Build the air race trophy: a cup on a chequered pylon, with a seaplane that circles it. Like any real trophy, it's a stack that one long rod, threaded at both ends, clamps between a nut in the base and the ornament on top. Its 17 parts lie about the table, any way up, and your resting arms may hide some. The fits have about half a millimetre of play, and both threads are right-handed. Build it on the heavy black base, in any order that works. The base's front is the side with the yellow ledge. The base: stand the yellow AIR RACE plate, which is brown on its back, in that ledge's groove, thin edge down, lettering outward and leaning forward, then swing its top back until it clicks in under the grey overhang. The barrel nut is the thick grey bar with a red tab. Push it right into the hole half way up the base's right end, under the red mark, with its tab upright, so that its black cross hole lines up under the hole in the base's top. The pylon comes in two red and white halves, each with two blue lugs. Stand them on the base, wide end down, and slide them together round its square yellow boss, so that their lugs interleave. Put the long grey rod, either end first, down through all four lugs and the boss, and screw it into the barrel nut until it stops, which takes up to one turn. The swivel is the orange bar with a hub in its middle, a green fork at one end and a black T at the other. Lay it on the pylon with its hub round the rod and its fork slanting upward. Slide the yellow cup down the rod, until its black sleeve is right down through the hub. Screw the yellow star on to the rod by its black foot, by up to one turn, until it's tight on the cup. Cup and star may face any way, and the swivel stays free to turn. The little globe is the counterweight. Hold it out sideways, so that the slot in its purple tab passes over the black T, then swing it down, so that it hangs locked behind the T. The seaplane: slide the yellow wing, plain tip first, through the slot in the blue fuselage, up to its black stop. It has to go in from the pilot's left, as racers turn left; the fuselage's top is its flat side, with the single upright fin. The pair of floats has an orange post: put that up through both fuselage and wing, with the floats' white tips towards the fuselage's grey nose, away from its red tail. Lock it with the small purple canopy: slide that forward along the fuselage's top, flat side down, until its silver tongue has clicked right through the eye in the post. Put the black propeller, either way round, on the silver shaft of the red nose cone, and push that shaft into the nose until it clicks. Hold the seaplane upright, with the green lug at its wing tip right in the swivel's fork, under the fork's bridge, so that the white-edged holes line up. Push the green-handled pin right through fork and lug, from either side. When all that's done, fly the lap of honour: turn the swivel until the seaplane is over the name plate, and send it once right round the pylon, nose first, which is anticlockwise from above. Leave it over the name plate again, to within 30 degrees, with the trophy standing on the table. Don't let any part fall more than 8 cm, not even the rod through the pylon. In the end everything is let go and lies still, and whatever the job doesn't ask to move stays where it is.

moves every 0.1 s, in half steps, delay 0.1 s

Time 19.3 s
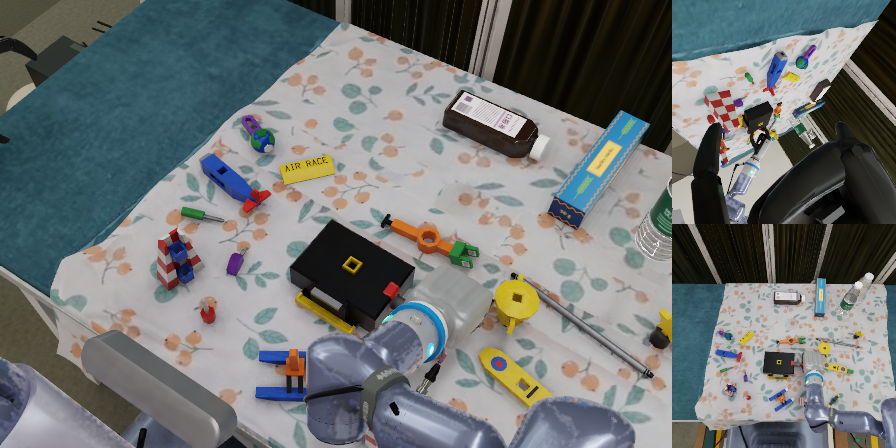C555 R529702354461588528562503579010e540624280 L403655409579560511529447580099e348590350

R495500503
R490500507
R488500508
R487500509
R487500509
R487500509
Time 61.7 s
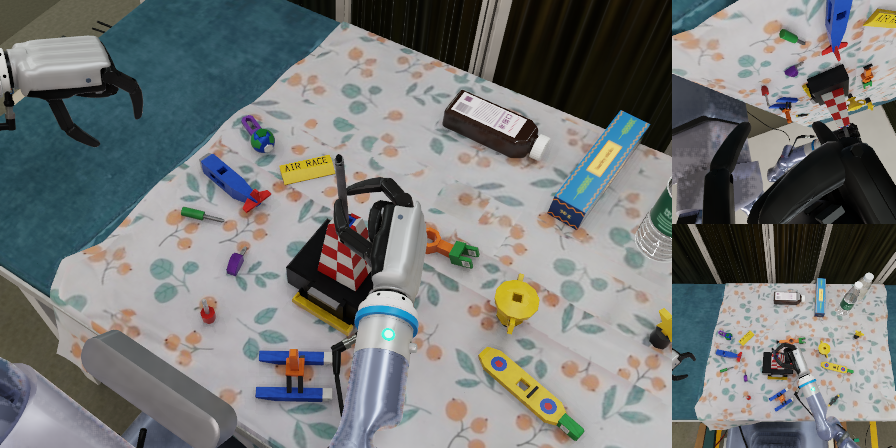C555 R503656372432466565572486568009e518647249 L432665405554567448581475552054e363582366

R528590484467562505496e535470650
R522588478465542494496e520476609
R517562479476524492496e507484560
R510514493493508497500
R506496501
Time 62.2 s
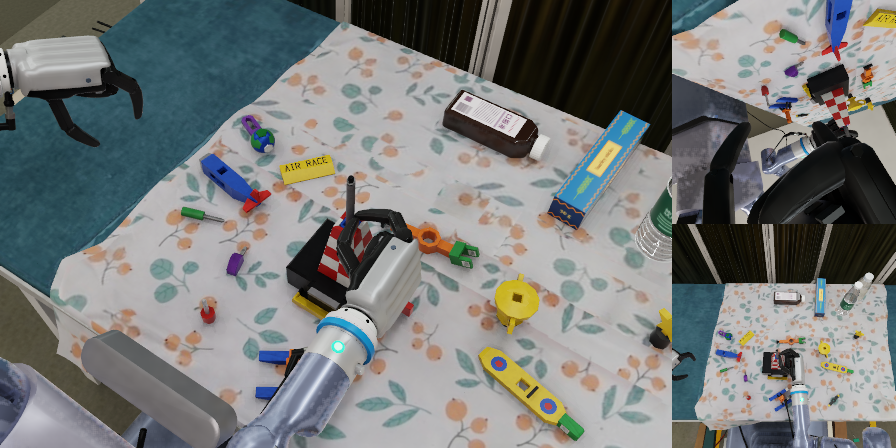C555 R506668370452476584587496549000e523644267 L432665405554567448581475552054e363582366

R506498501
R500500500500500500500
hold
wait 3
R503498501500500500532
R503500501500500500532
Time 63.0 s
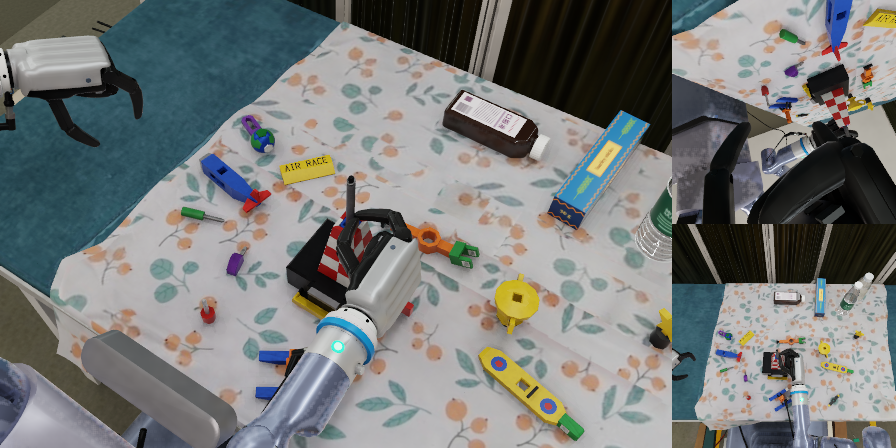C555 R506668370451477584587496549007e524644267 L432665405554567448581475552054e363582366

R500500500500500500521
R500500500500500500505
hold
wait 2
R510502486
R521506474
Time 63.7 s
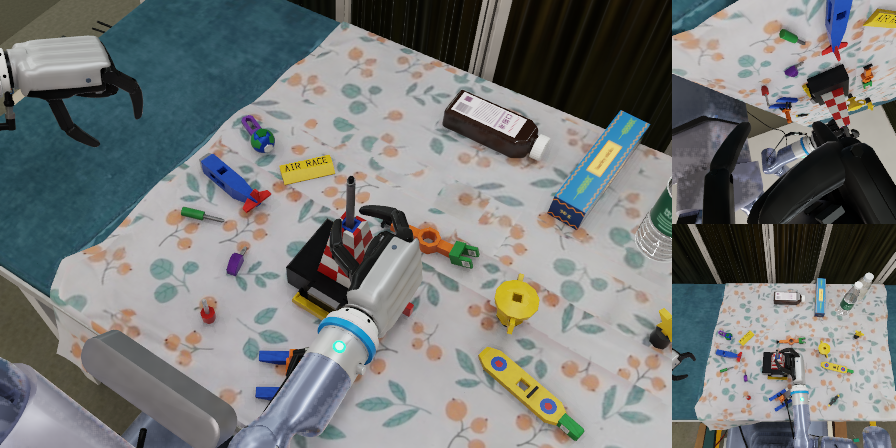C555 R506668369451477584587496549025e525643266 L432665405554567448581475552054e363582366

R530508466
R532508464
R517488482483490482500e557460498
R504468499467478465500e583432517
R497448509464468461500
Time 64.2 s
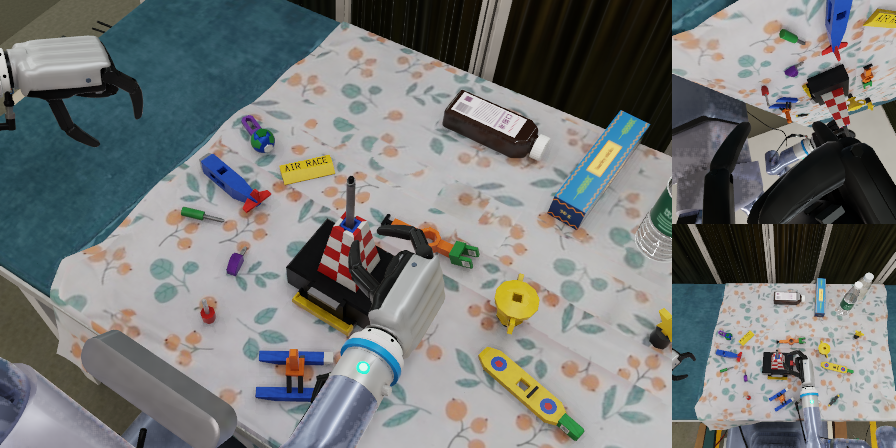C555 R511667364443495582582491556025e535634264 L432665405554567448581475552054e363582366

R499450510464468461500
R499452510466466460505
R498450511468464459505
R498452511471462457500
R493452512474462457500
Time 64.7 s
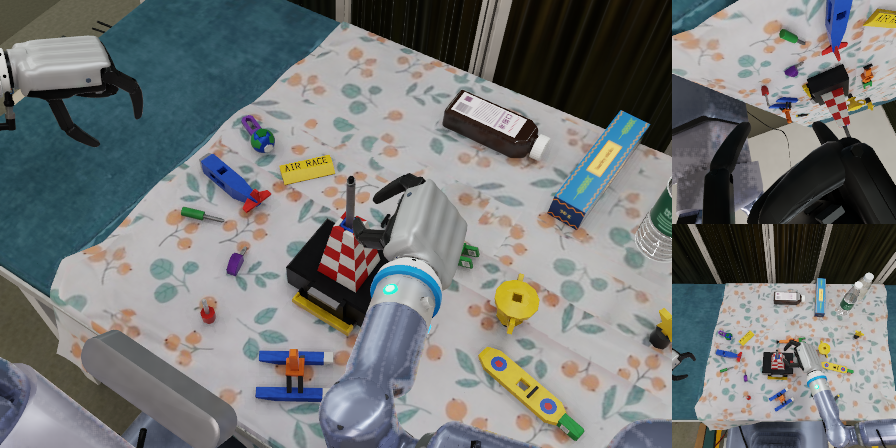C555 R511656366428542555555486582026e551606273 L432665405554567448581475552054e363582366

R495468511476460456500
R493478512478458457500
R498488511480456456500
R497492509481454457500e452362537
R497492509484454458500e441378534
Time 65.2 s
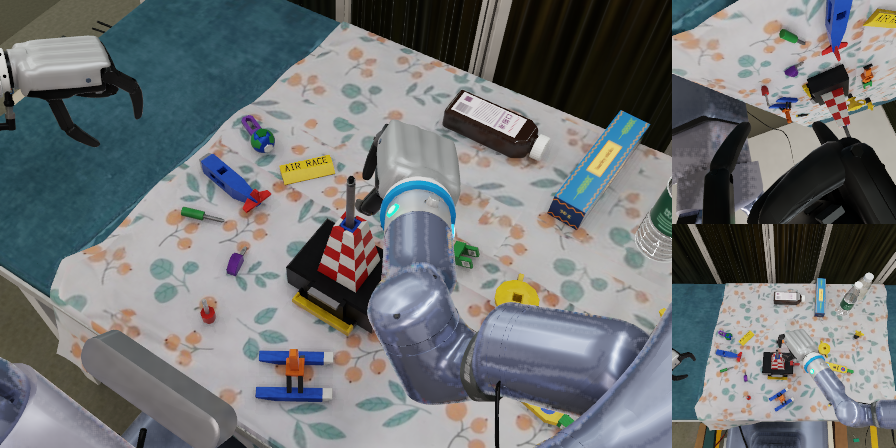C555 R509651368437576518516490598026e550575281 L432665405554567448581475552054e363582366

R499490510487450451500
R497492509489450455500
R496494508489450459500
R498496504494470477500e472470512
R501498502498492494500e483484507
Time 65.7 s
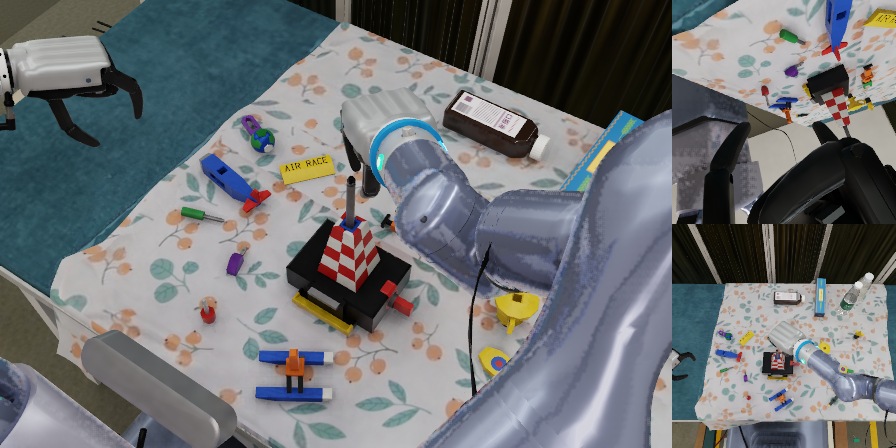C555 R508649371464593491476500597027e540558286 L432665405554567448581475552054e363582366

R504502499
hold
hold
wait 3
R497510499
R494518499
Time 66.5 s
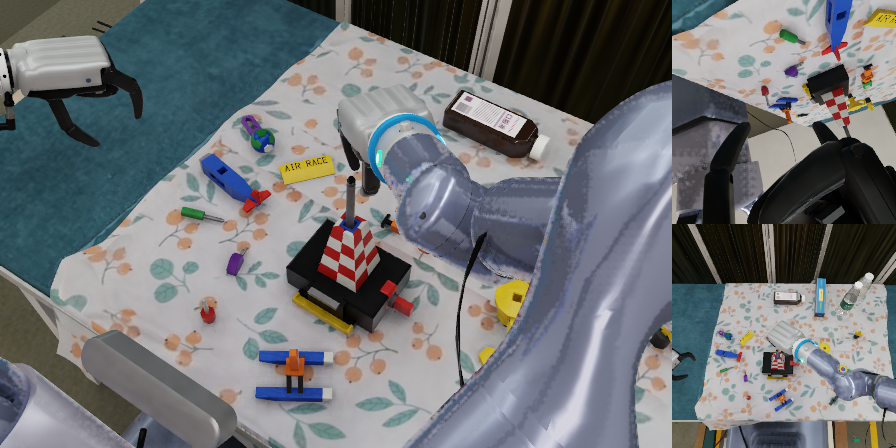C555 R508650371466594491475500597027e538556287 L432665405554567448581475552054e363582366

R492522496
R495514496e486496514
R496512498e481492515
R494512499501496494500
R493514497
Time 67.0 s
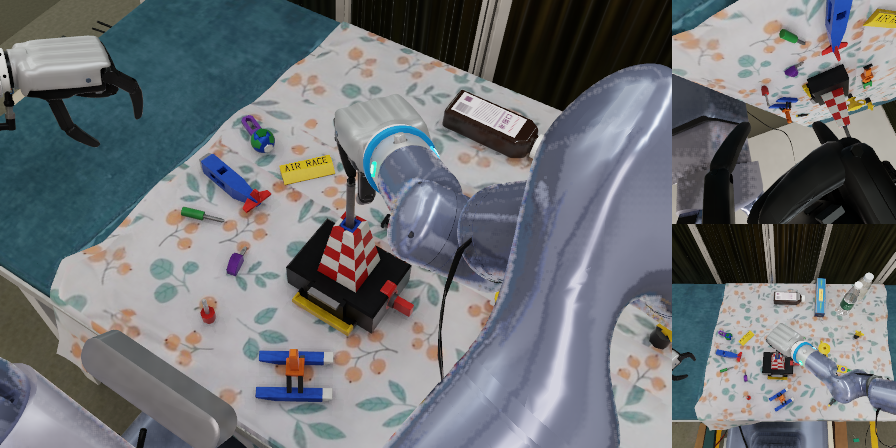C555 R507654370467594491475500597027e536557290 L432665405554567448581475552054e363582366

R493514497
R494510499
R496506498500500500470
R499502498500500500470e492496506
R499502498498500501491e492494506
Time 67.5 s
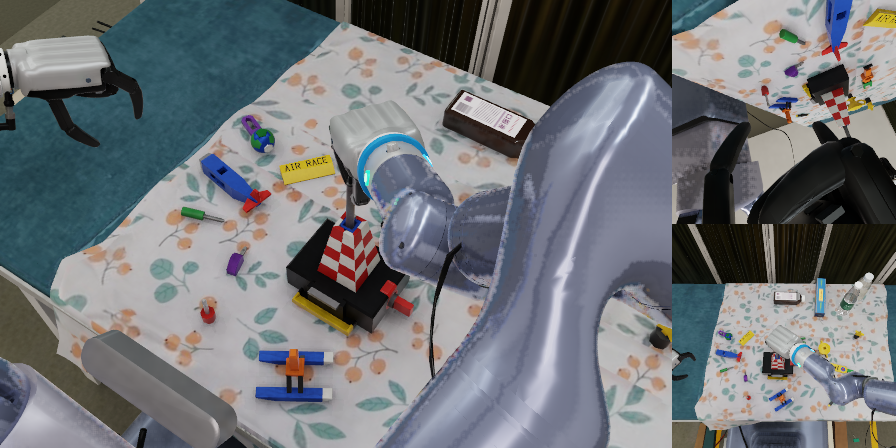C555 R507655370467594492475500597009e535558292 L432665405554567448581475552054e363582366

hold
hold
hold
hold
hold
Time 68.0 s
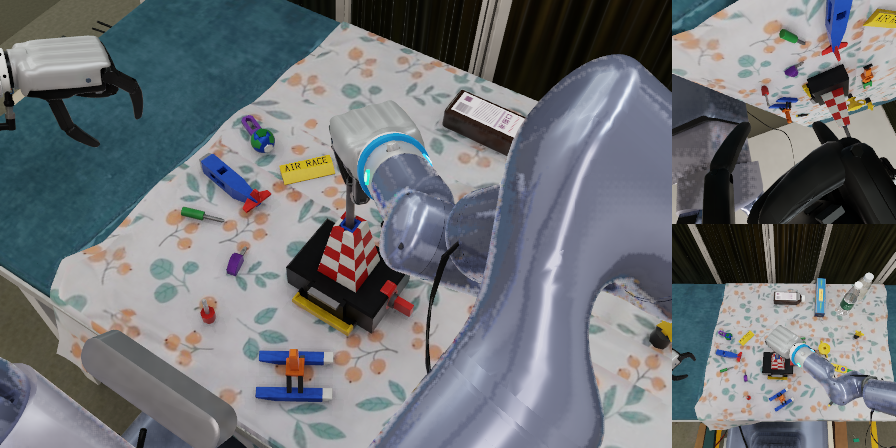C555 R507655370467594491475500597009e534557292 L432665405554567448581475552054e363582366

hold
hold
R499502498500516500496
R499502498500532500496
R497502499500538500496
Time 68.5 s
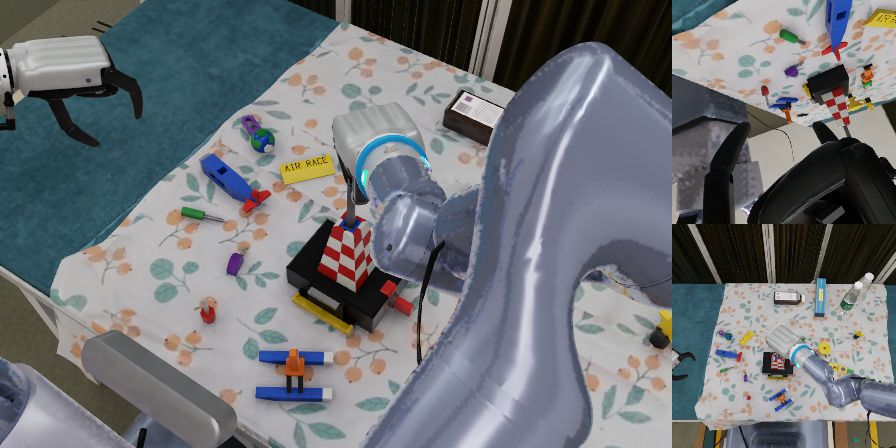C555 R507655370466594495486500599009e522556296 L432665405554567448581475552054e363582366

R497502499500540500496e250460569
R499500498499534491496e169506548
R504500495497532485496e156572504
R508500494496536483496e204610464
R500500500500500500496
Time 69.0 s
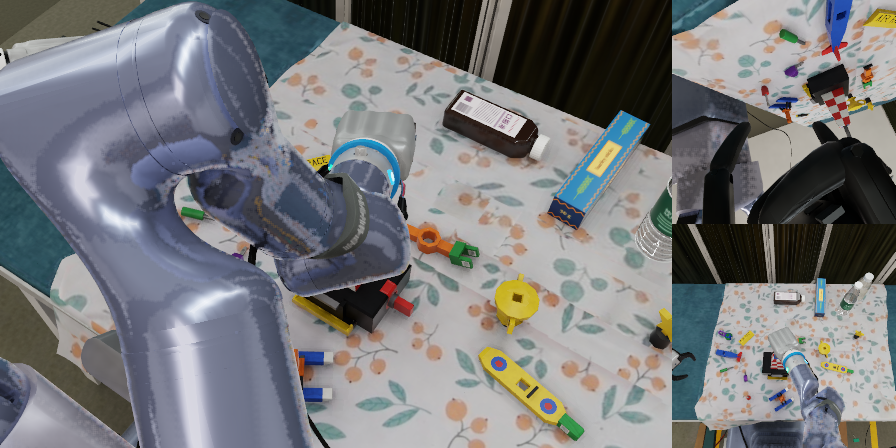C555 R505655371460591509522500598009e479555304 L432665405554567448581475552054e363582366

R500500500500500500496
R501500497501510504496
R493500500
R496500501
R496500501e522484504
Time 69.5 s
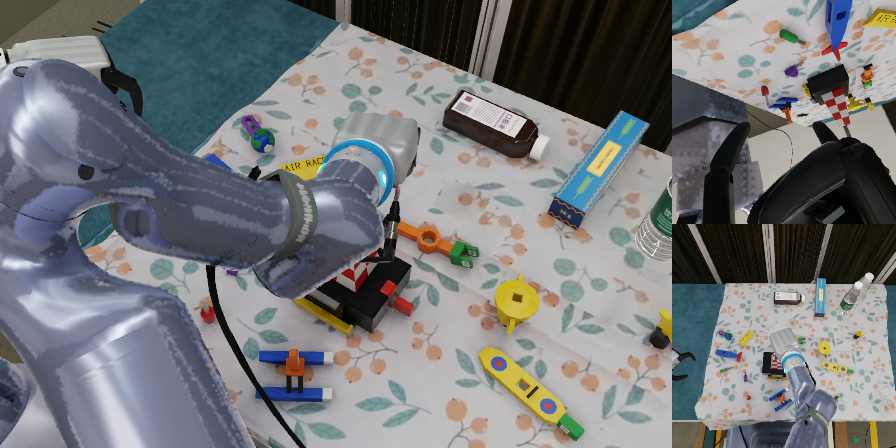C555 R506655371460591509522500597009e464562301 L432665405554567448581475552054e363582366

R496500501501514502496
R498502501501532504496e406558464
R497502502497530492496
R498502501497530492496
R500502500497534495496
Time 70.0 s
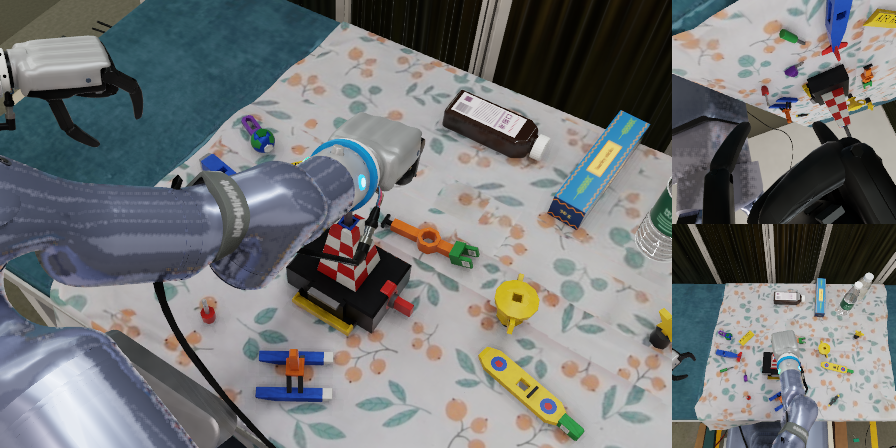C555 R506655371462590519546501589009e452569296 L432665405554567448581475552054e363582366

R500502500497534495496
R499502498498534497496
R499502498498534497496
R499502498496536498496
R498502497496536498496
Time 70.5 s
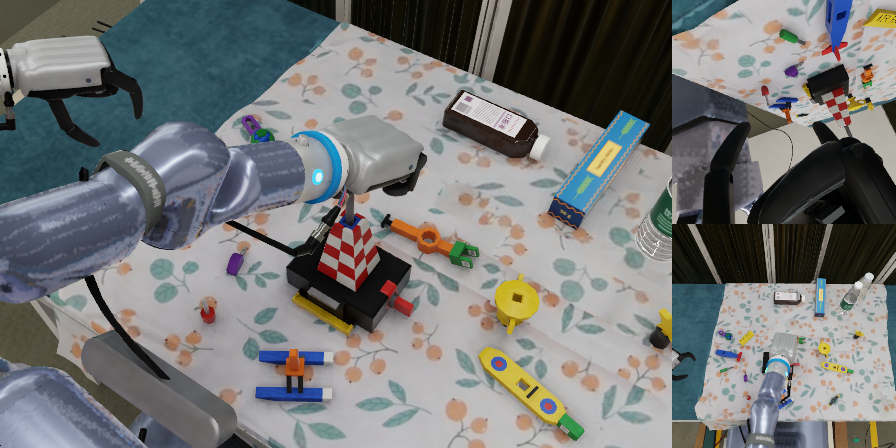C555 R506655371471591530572500569009e447575293 L432665405554567448581475552054e363582366

R501502497497536499496
R499502498497536499496e533492535
R499504498497536499496e544492545
R499502498496534501496
R501504497497536502496
